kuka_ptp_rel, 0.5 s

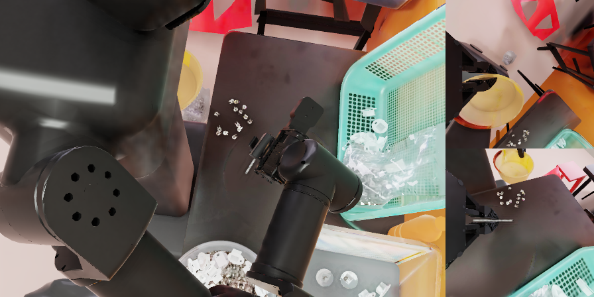R joints -48 -25 80 -102 -83 72 -18, 222 25 36, -18 32 -93, 87 -39 -30, 3. L joints 83 13 -2 -103 51 -16 -6, -102 285 -18, 52 0 -86, 54 -77 33, 7. Camera 178 -295 990, -4 32 -95, 99 13 0

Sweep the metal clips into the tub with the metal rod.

R: PTP_REL {A1 2.55, A2 3.23, A3 -2.28, A4 5.17, A5 -5.43, A6 -1.87, A7 -2.73}
R: GRIP(0.0)
L: PTP_REL {A1 -12.73, A2 4.69, A3 -5.08, A4 6.85, A5 3.92, A6 0.91, A7 5.75}
L: GRIP(0.0)
